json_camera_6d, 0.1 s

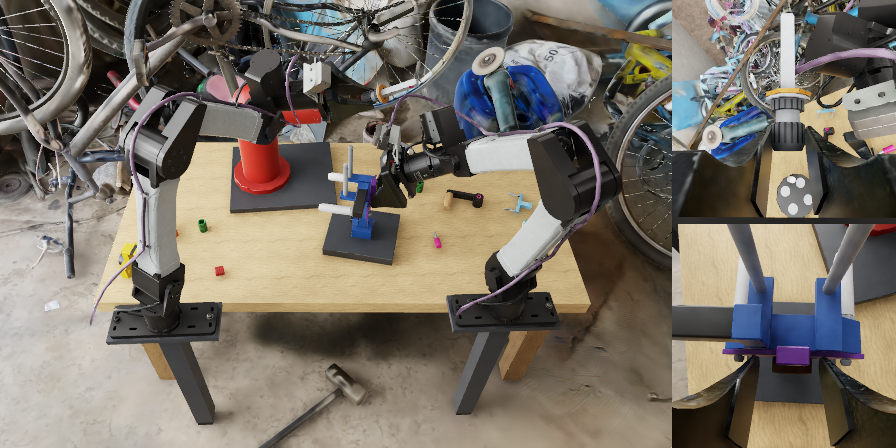R 87 -66 1177, -86 21 46, 17 -73 66, 52. L 61 -248 1090, 99 -4 -15, 1 98 -20, 28. Camera 1402, 0 -66 -75
{"right": {"position": [0.087, -0.066, 1.177], "rotation": [-0.476, -0.646, -0.596, 0.170, -0.733, 0.659], "gripper": 0.052}, "left": {"position": [0.061, -0.248, 1.090], "rotation": [-0.155, -0.200, -0.968, 0.012, 0.979, -0.204], "gripper": 0.028}}

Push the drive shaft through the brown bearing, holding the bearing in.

{"right": {"position": [0.090, -0.061, 1.186], "rotation": [-0.488, -0.645, -0.588, 0.196, -0.737, 0.646], "gripper": 0.052}, "left": {"position": [0.061, -0.248, 1.090], "rotation": [-0.155, -0.200, -0.968, 0.012, 0.979, -0.204], "gripper": 0.000}}
